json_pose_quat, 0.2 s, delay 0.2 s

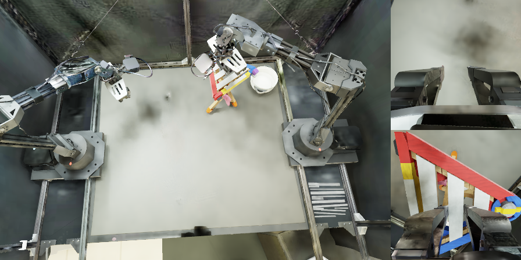R 214 -124 258, 0 0 -100, 83 56 0, 20. L 213 258 147, 11 -23 -97, -89 -46 1, 30. Camera -283 1 1022, 34 -1 -94, -5 -100 -1
{"right": {"position": [0.214, -0.124, 0.258], "rotation": [0.000, -0.470, -0.883, -0.001], "gripper": 0.020}, "left": {"position": [0.213, 0.258, 0.147], "rotation": [0.070, 0.848, -0.514, 0.109], "gripper": 0.030}}

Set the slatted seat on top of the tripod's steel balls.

{"right": {"position": [0.218, -0.126, 0.251], "gripper": 0.000}, "left": {"position": [0.213, 0.257, 0.147]}}
